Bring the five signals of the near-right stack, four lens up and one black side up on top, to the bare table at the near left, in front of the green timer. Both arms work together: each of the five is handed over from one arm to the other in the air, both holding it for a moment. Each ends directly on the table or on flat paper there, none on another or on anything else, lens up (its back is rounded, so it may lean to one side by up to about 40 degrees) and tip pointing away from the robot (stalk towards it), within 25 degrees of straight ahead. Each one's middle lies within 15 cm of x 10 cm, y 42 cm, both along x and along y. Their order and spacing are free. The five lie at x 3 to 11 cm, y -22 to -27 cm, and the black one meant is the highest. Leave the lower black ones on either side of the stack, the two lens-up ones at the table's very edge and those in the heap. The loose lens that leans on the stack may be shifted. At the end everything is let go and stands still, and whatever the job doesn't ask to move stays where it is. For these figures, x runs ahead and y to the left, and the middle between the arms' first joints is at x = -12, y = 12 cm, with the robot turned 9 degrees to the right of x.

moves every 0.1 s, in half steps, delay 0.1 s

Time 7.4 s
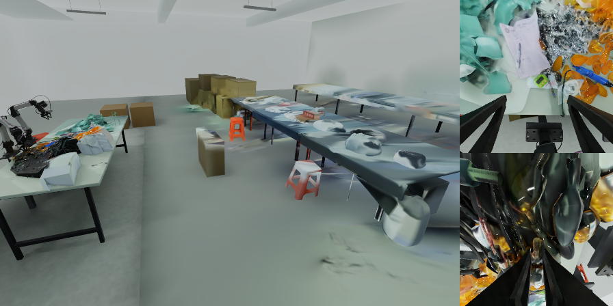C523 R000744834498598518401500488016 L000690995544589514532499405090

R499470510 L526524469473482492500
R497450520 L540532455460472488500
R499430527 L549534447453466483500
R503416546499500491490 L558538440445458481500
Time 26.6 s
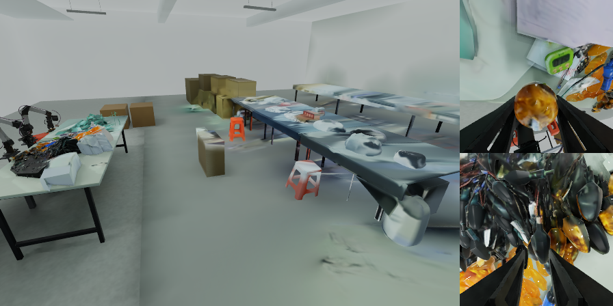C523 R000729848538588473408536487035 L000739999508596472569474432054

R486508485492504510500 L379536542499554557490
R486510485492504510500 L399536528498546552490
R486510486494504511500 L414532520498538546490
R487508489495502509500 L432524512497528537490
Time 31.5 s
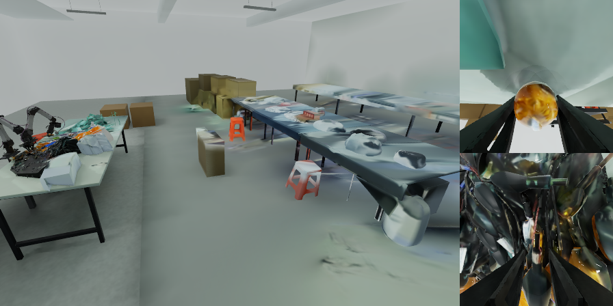C523 R000743837537589473408532479025 L000760999463591480544498410054

R500500500499500502486 L507510509503500497510
R500500500499500502488 L505506504
R498500499499500502488 L505506504
R500500500499500502488 L505506504
R500496500 L504500506
R499494502 L506494506
R498482506 L511480506502502494500
R497470509 L513464507501502492500
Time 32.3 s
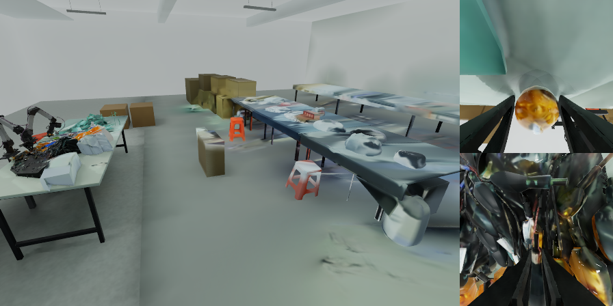C523 R000743837537589473408532479014 L000760999464591481544499410064

R493450519 L520438505498506482500
R496430528 L527414501495510473500
R496416547505500498490 L537390486491516461500
R489410560510502501490 L544380465483522452500
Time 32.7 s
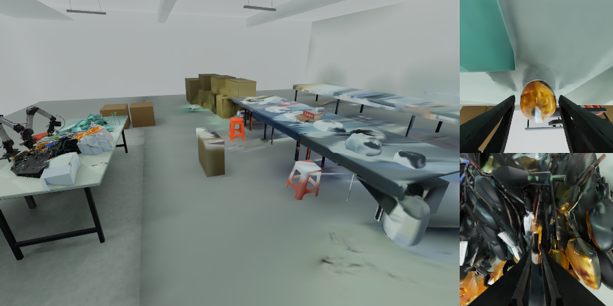C523 R000738841534590474407528477014 L000756999470594482541496409064

R479424582521500514490 L556382437475528444524
R468440597530500523490 L567386420471530439524
R457464616540498536490 L578392400468532434512
R447482630549496547490 L588394389470534430500
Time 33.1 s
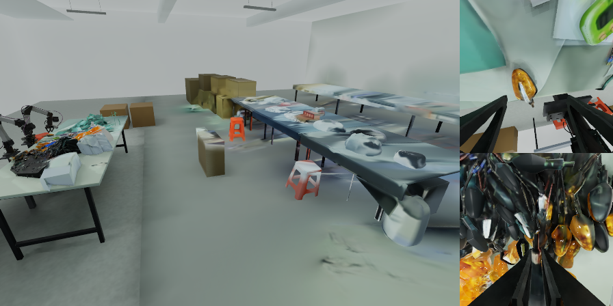C523 R000726853531594483407527476014 L000742999493597478527481406087

R443490641556494552490 L596394379470536428500
R442486645558494552490 L599396376469534425500
R443482649560494553490 L597396377469532425500
R442478651561494556490 L595396377467532425500
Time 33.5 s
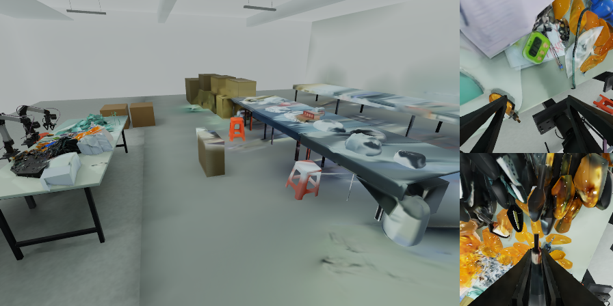C523 R000726874509599508404511475014 L000730996519592466501466406088

R443476654563492556490 L594396374467532425500
R443472654563492556490 L593396376467532425500
R442468656563492556490 L594394380468532423500
R442462656563492556490 L594390385469530421500
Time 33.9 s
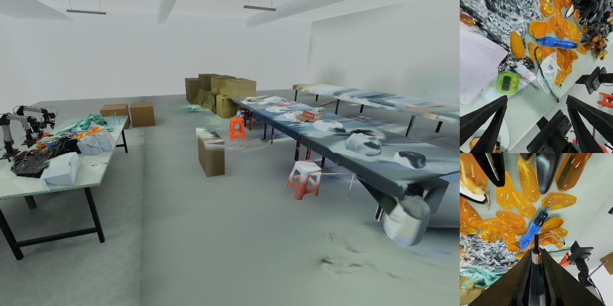C523 R000726895483593533405494469014 L000720979539577450472458414088

R444460656565492557490 L591390388469530421500
R445456654564492559490 L590388392470528423500
R448454651564494559490 L578392407472524430500
R452450646562494558490 L569398420473522437500
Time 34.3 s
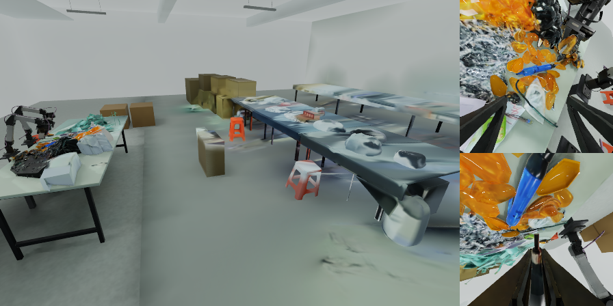C523 R000725918459574554411481459014 L000710963551556434446461425088

R456448629558496552490 L548410443478516448500
R464446613551496548490 L535420455483514458500
R472448584542498538490 L517434470487510470500
R481450565534500531490 L506442477492508476500
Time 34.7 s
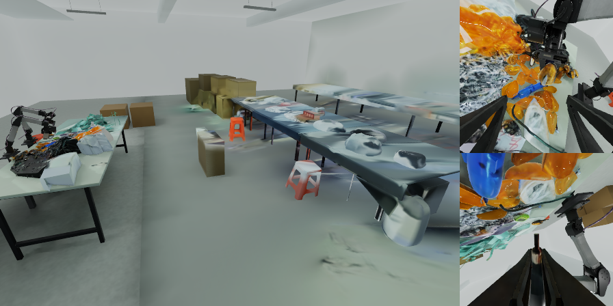C523 R000724936443549565418473449014 L000704956556540427435467432088

R482456538524502523490 L498452482493506483500
R486460522517502519490 L492458482495506485500
R488466515512502515490 L490458481494506487500
R490470511511502512490 L490460481496508488500
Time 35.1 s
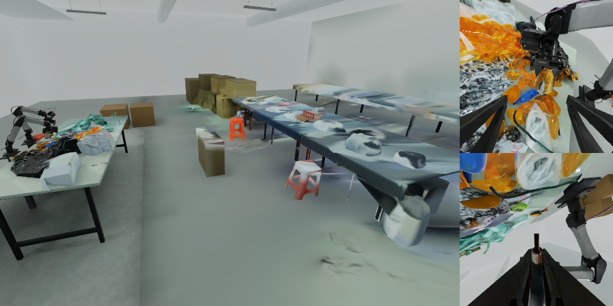C523 R000722941440540569420472446014 L000702956557536427433469432088

R490472511509502512490 L491466484495506490500
R488472511509502512490 L495478490498504493500
R488476509507502511490 L499488496
R492480506506500508490 L501494498
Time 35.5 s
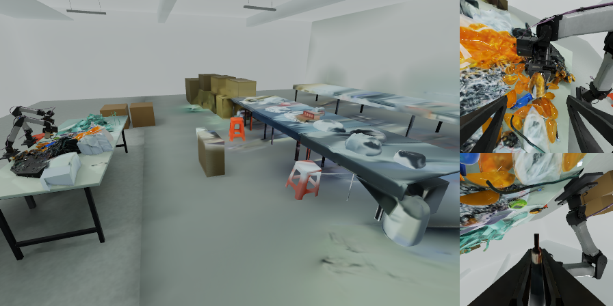C523 R000720942439536570421472446014 L000698953557532424430470435088

R495486502502500505490
R498492499
hold
hold
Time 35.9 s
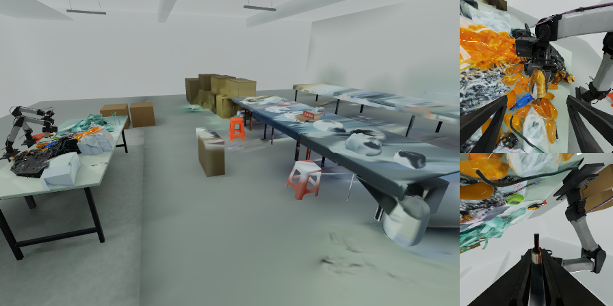C523 R000718942438533571422470446014 L000698953557532424430470435088

hold
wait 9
L505508493
L508516484
L513530469
